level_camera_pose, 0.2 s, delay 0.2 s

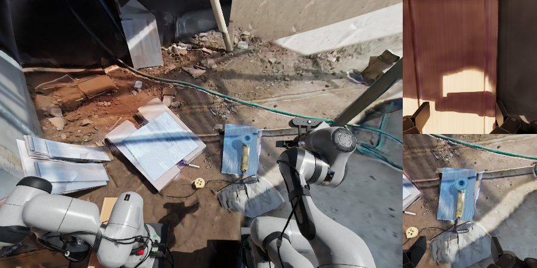R 403 780 466, 1 88 48, 100 1 -5, 89. L -564 1410 202, 18 98 0, -98 18 -1, 90. Camera 1418, 2 83 56, 100 -2 0
R601695367501588548600501495089 L359853301518598500402518499090

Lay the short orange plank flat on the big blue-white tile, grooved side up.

L370855298521598500402521503090
